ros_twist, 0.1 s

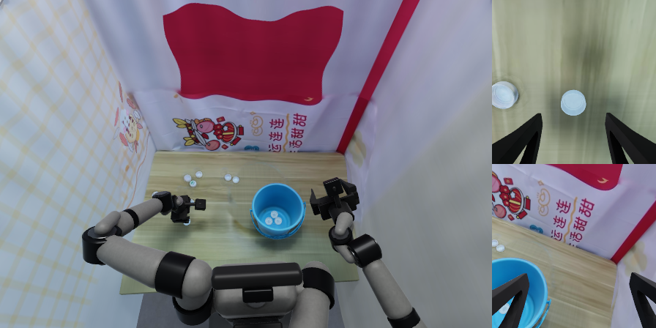R 281 -246 429, 93 6 -35, 17 -94 29, 89. L 360 261 75, -1 -14 -99, -100 0 1, 56. Camera -106 23 1179, 54 -2 -84, -5 -100 -1

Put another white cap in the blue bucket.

right_twist: {linear: {x: 0.000, y: 0.000, z: 0.000}, angular: {x: 0.00, y: 0.00, z: 0.00}}
right_gripper: {position: 0.089}
left_twist: {linear: {x: -0.011, y: 0.045, z: -0.055}, angular: {x: 0.00, y: 0.00, z: 0.00}}
left_gripper: {position: 0.057}
